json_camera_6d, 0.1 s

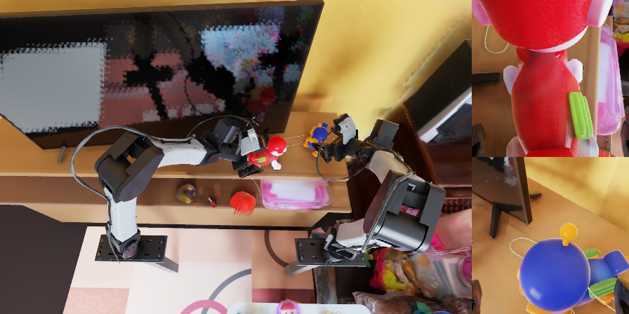R 300 -65 878, -57 -35 75, 76 -57 31, 94. L 70 2 909, 77 17 62, 18 87 -47, 98. Camera 1015, 1 -47 -88
{"right": {"position": [0.300, -0.065, 0.878], "rotation": [-0.318, -0.743, -0.589, 0.760, -0.571, 0.309], "gripper": 0.094}, "left": {"position": [0.070, 0.002, 0.909], "rotation": [0.616, -0.468, -0.633, 0.181, 0.867, -0.465], "gripper": 0.098}}

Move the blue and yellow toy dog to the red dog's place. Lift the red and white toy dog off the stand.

{"right": {"position": [0.288, -0.074, 0.903], "rotation": [-0.300, -0.765, -0.569, 0.776, -0.543, 0.321], "gripper": 0.093}, "left": {"position": [0.092, -0.003, 0.918], "rotation": [0.621, -0.499, -0.604, 0.232, 0.854, -0.466], "gripper": 0.098}}
